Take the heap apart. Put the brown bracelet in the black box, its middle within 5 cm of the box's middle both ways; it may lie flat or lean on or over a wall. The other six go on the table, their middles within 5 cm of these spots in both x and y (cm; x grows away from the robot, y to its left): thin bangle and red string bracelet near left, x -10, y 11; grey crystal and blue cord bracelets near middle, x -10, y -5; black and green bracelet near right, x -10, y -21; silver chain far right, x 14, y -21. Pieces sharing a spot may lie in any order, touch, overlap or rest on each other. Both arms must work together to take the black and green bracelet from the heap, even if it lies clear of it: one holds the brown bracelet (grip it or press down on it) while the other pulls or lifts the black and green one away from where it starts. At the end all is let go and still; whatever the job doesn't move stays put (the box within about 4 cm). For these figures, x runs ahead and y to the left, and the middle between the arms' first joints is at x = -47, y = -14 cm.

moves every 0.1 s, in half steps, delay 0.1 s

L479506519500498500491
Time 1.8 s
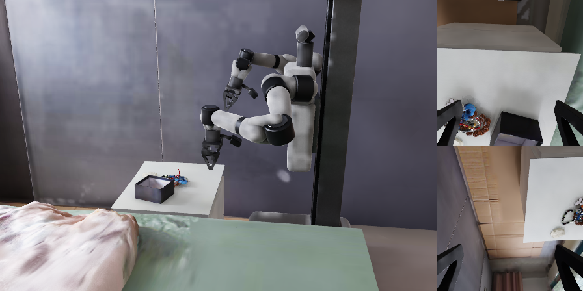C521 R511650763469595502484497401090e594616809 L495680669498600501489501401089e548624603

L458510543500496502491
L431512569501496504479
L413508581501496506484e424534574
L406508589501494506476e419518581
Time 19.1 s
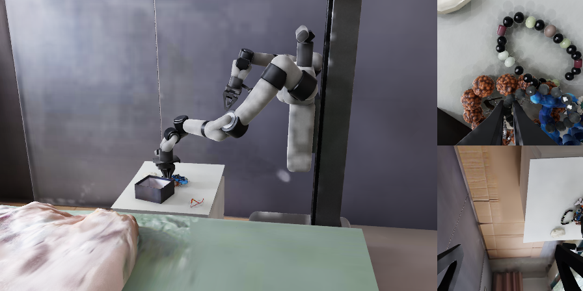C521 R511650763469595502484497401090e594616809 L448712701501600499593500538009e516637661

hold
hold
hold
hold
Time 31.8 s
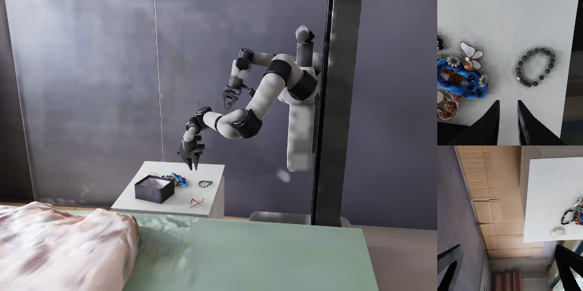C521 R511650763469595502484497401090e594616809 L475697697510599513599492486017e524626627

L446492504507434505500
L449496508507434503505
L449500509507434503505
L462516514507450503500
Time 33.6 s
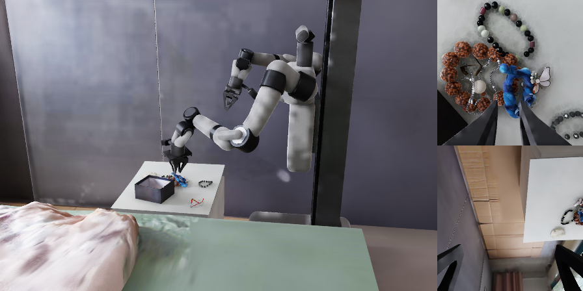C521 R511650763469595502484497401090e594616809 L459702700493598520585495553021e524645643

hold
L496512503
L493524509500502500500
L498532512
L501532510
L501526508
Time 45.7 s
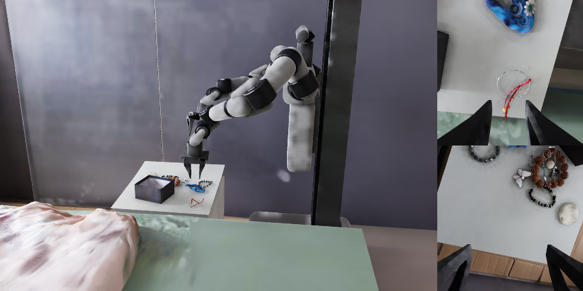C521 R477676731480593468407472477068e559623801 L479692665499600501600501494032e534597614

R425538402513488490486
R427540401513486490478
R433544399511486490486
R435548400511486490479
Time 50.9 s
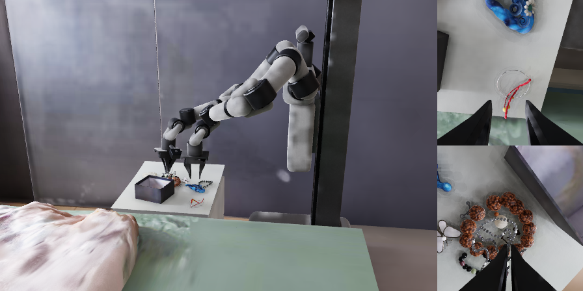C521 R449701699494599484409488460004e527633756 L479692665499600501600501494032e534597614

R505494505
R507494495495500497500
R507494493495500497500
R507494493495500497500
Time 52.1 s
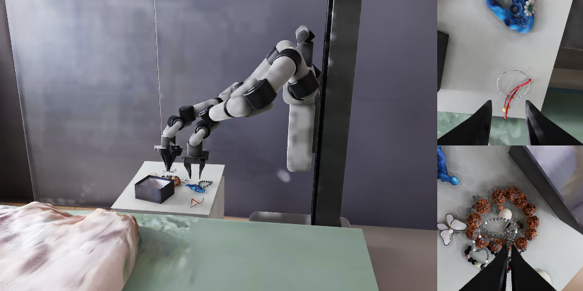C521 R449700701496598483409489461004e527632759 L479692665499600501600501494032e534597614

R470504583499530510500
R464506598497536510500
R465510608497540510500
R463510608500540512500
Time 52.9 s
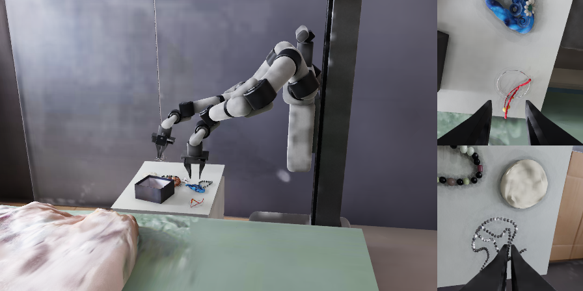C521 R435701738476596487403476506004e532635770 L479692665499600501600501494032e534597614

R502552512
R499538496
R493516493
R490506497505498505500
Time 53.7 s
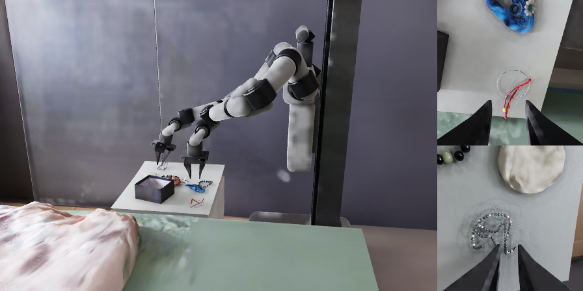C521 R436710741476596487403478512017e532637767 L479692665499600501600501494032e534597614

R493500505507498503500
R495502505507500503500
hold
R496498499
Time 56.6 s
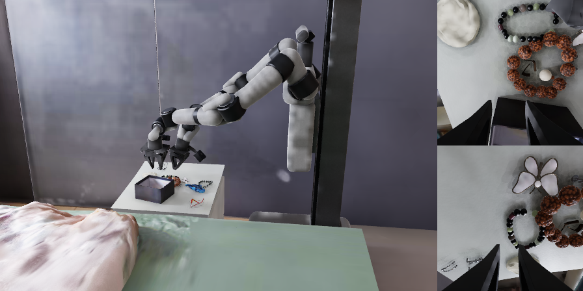C521 R455705718472596506467496406018e531624772 L439698699501599513595502470032e512618647

R502506502 L508542511
R503504504 L497518507
R503504504 L492508503
R503504504 L497502507
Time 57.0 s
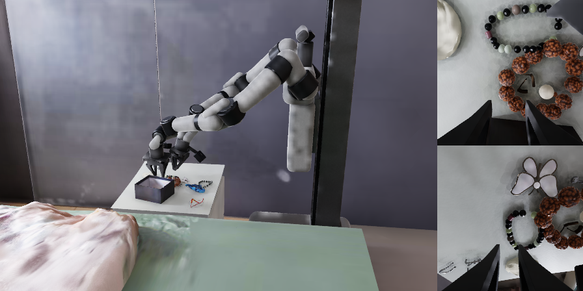C521 R455706718472596505467496406018e531625772 L441706700505599513595499469032e512622651

R503504504 L496500503
R503504504 L496500501
L496502501
L496502501
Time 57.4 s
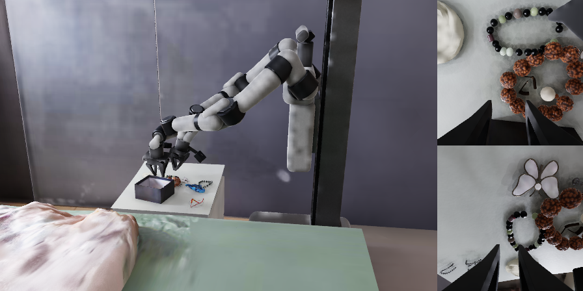C521 R455706718472596505467496406018e531625772 L441706700504599513595500469032e512622652

hold
hold
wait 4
R496514501500496500500 L503510504
R492526501500494498500 L503522508
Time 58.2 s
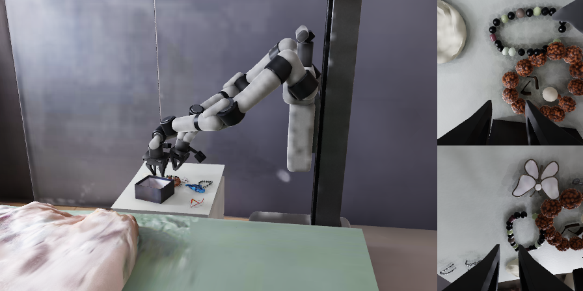C521 R455706718472596506467496406018e531625772 L440706700504599513595501469032e512622652

R492530499 L505530509500502500500
R489524492 L505530507
R488516490 L503524506
R493514493 L503518504
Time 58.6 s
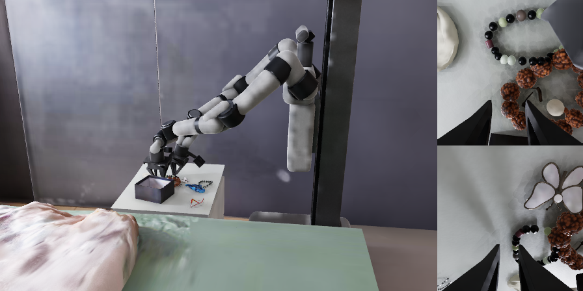C521 R454713720473596506469497405018e530627769 L441712701503599513595501469032e512625654

R495510493 L503512504
R495506493 L501508504
R500500500 L500500500
R500500500 L500500500
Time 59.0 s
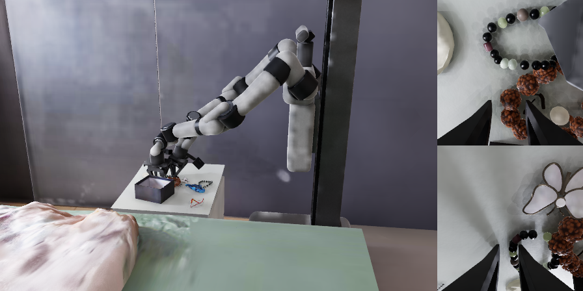C521 R453714719473596505470497405018e530628767 L441714702503599513595501469032e512626656

hold
R499498496
R499498494500500500495 L502500500500500500495
R499496494500500500495 L502502500500500500495
R499498496500500500494 L504502499500500500494
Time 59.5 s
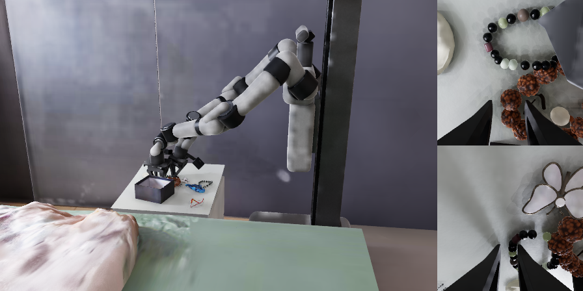C521 R453714719473596505470497405015e530628767 L440714702503599513595501469029e512626656

R500498498500500500495 L502502502500500500494
R500498498500500500495 L500500502500500500494
R500498498500500500495 L500502500500500500494
L502502498500500500494
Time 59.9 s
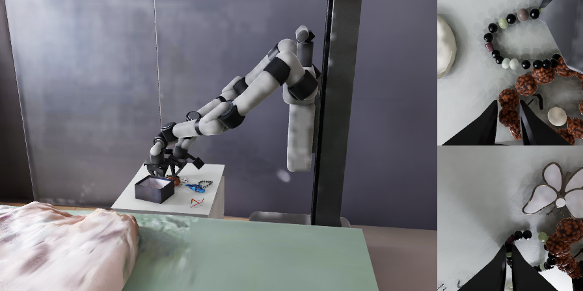C521 R453714719473596505470497405004e530628767 L441713702503599514595502468020e512626656

L502502498500500500494
L500500500500500500494
L500500500500500500495
R500500500500500500507 L500500500500500500495
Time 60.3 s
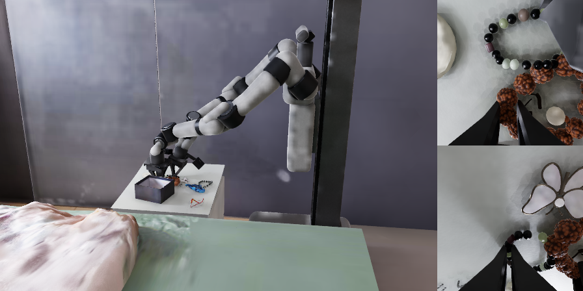C521 R453714719473596505470497405004e530628767 L441714702503599514595502468015e512626656

R507492503 L500500500500500500507
R511484506
R518474512
R518464514
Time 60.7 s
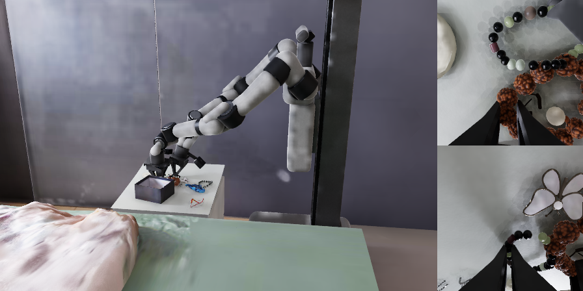C521 R455713719472596505471497404004e531627770 L440713702503599514595502468015e512626656

R523462521
R531470530
R526488525
R510498515
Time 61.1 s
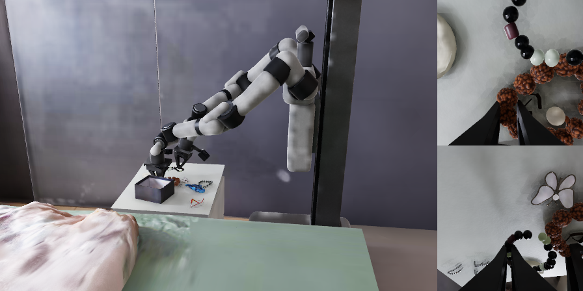C521 R459706722472596505472496404004e533623776 L440713702503599514595502468015e512626656

R505502503
R506502499
R506502499
R506502499
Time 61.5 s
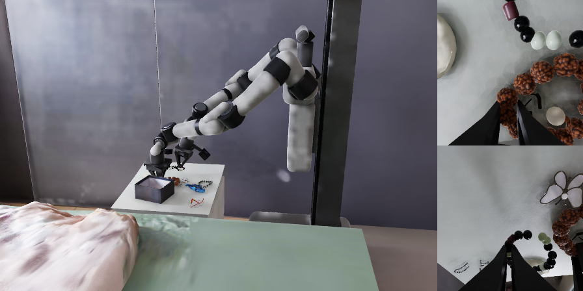C521 R459705723472596505471497404004e534623777 L440713702503599514595502468015e512626656

hold
hold
hold
hold
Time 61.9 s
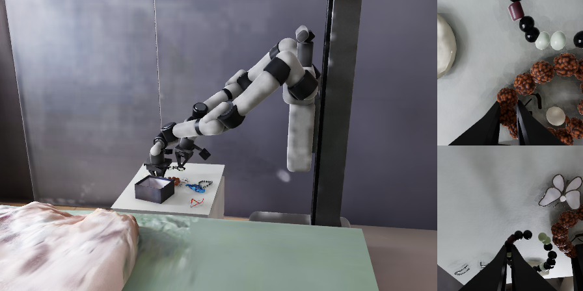C521 R460706723473596505470497405004e534622778 L440713702503599514595502468015e512626656

R526500512
R550500523
R583504540
R599504554
R610504559
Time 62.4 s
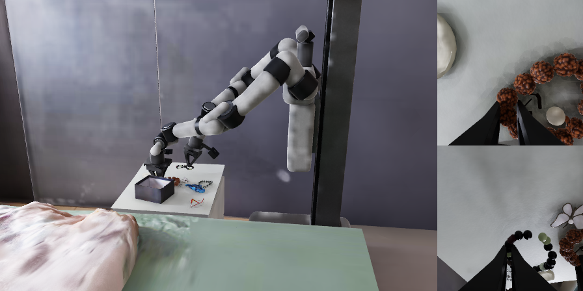C521 R472705726473596504471496404004e540620786 L440713702503599514595502468015e512626656

R606502559
R573512546 L500488500
R541524534 L500478500
R511528519501498506500 L500456498
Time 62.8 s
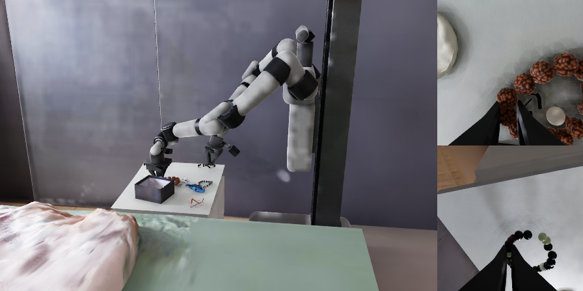C521 R492708736476597506469498405004e551615796 L441713703503599514595502468015e512625655

R500526500499496504500 L500438498
R494520499501496504500 L492402489501506504500
R490514501501496506500 L489382479503510508500
R489504496501496506516 L479396442509528519500
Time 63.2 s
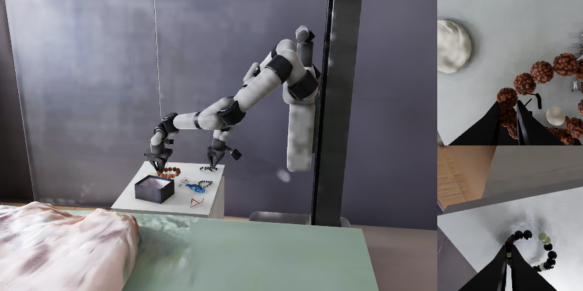C521 R494713738476597506468498405004e553616797 L441700703502599516594504466015e513620648

R492502497501496506516 L473422415515544530500
R492502499501496506510 L475456397517546534500
R492502501 L475472397519546532500
R490500501 L481490422514538526500e522514458
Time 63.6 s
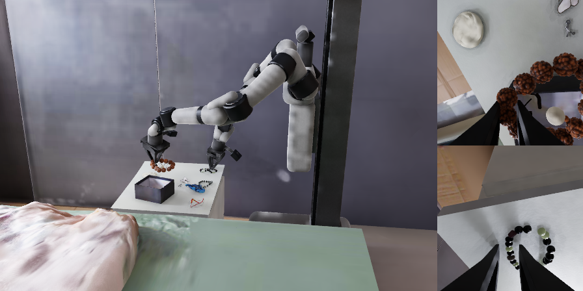C521 R494713737475597505469497405019e553617797 L437686689490595529575526440015e517613632

R494500501 L483508438509526519500e511524480
R496500501 L498528474505514507500
L501532492
L499516506
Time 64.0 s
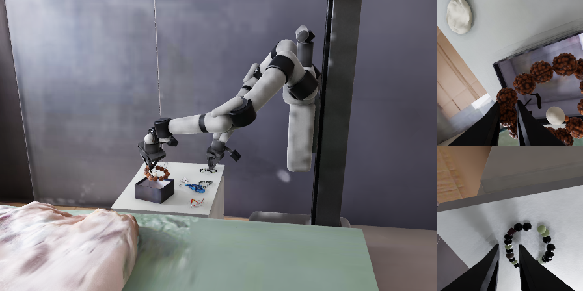C521 R493713737473596505470497405019e553617797 L435688678485592536562537431015e520616628

L495502507
L494496499
L494494499
L494494501
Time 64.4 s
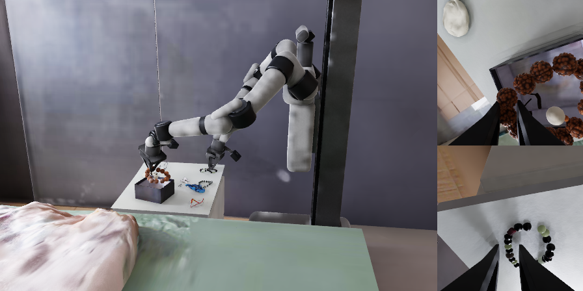C521 R493713737473596505470497405019e553617797 L435690679485592537562538431015e520617628

L494494501
L494494501
L496494499
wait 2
R506480499 L498522502
R512458498 L496544503
R517424506 L501562506
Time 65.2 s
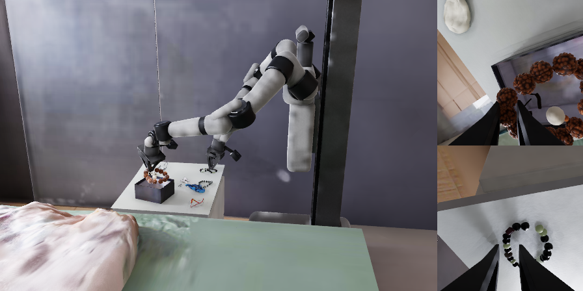C521 R493711736473596504471496404019e553616797 L434691679483592536561538431015e519618630

R516406526 L507572507
R515420534501506496500 L507554507
R513442532501504494500 L505534507
R511470519499504494500 L501518506
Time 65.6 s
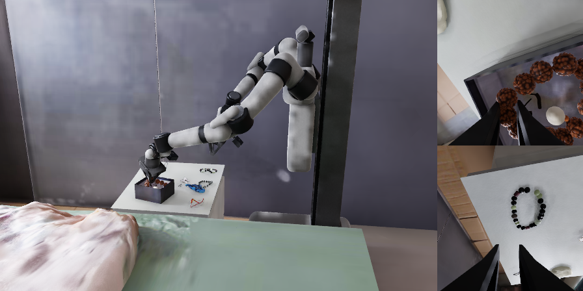C521 R495696740471596505471496404019e558605801 L435703679485592536562538431015e518624634

R511488504 L498510502
R510496497 L500504502500500500514
R511498494 L500500502500500500510
R511498494 L500500502500500500506
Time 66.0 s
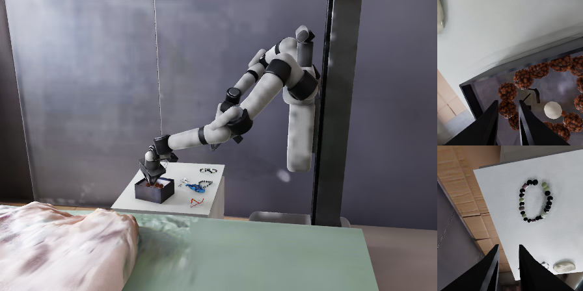C521 R494693742471596506471497404019e559603802 L434704680484592537561538431022e518625635

R511498494
R508498499
R504498501
hold
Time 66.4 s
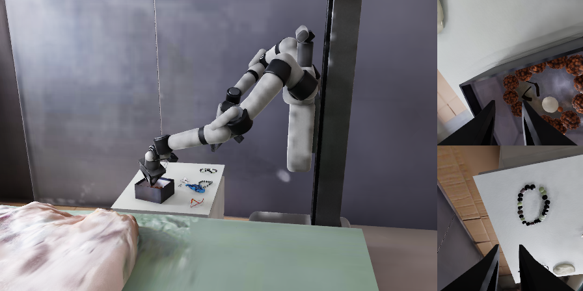C521 R496693741473596505470496405019e559603802 L434704680484592537561538431025e518625635

hold
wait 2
L503478493
L506456487
L511428478
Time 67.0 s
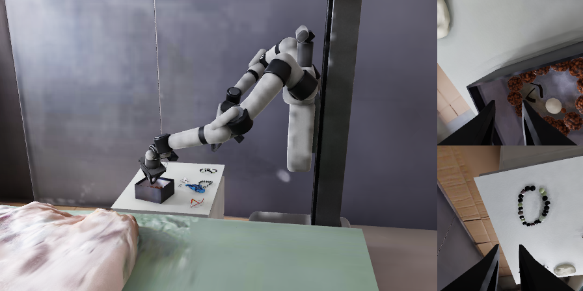C521 R496693741473596505470496405019e559603802 L435702681484591538561540431025e518623634

L512408470
L511412478
L510426482
L510466488
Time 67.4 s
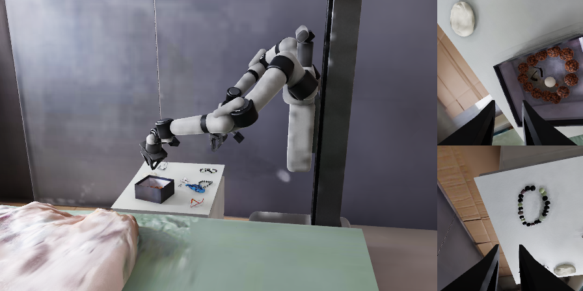C521 R496693741473596505470496405019e559603802 L436685678483591538561540431025e521615625

L507492491
L507506493
L507508493
L503504495
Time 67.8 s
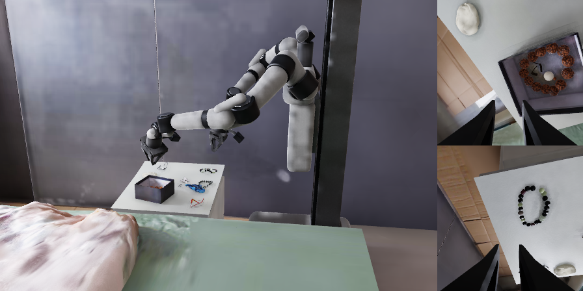C521 R496693741474596505470496405019e559603802 L437681677483591537561540431025e522612624

hold
hold
hold
hold
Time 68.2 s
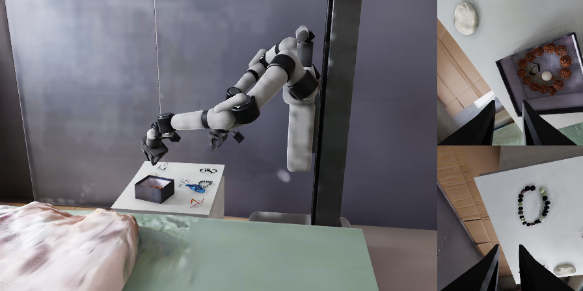C521 R496693741473596505470496405019e559603802 L437681677483591537561539431025e522612623

hold
hold
hold
hold
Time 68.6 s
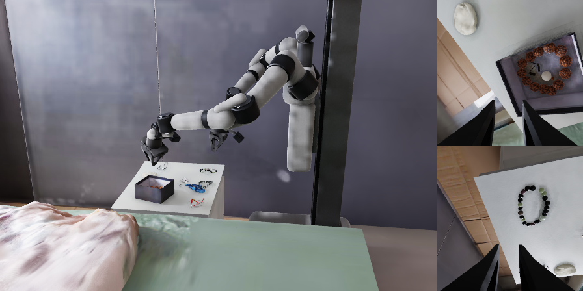C521 R496693741473596505470496405019e559603802 L437681677483591537561539431025e522612623

hold
hold
hold
hold
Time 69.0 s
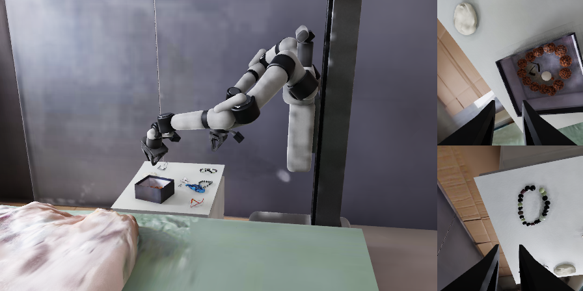C521 R496693741473596505470496405019e559603802 L437681677483591537561539431025e522612623

done
